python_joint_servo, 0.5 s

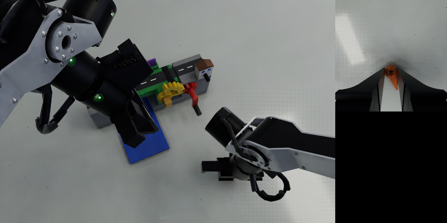R joints 31 92 40 -38 0 44, 196 -175 16, 0 0 -100, 22 98 0, 21. L joints -33 113 112 -81 31 38, 279 -5 232, -19 -50 -85, 93 20 -32, 28. Camera 109 2 636, 41 -9 -91, -22 -98 0
right.servo_j([0.547, 1.604, 0.703, -0.663, 0.005, 0.760])
right.gripper.move(0.021)
left.servo_j([-0.576, 1.971, 1.950, -1.412, 0.548, 0.656])
left.gripper.move(0.028)

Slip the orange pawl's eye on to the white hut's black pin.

right.servo_j([0.667, 1.444, 0.757, -0.767, 0.127, 0.778])
right.gripper.move(0.000)
left.servo_j([-0.647, 1.963, 1.746, -1.183, 0.538, 0.584])
